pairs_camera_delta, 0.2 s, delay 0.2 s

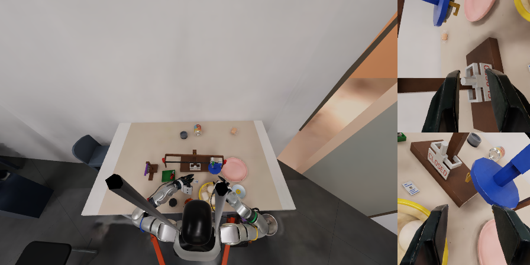R 111 292 925, -45 -38 81, 64 -77 -1, 43. L -37 288 950, 73 -22 64, -8 91 40, 25. Camera 1077, 0 -63 -78

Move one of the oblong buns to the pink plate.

R: position x=+6 y=+11 z=+8 rotation rx=-10.9 ry=+7.2 rz=-14.5 grip=+1 | L: position x=+0 y=+0 z=+0 rotation rx=-0.1 ry=-0.1 rz=+0.0 grip=+1
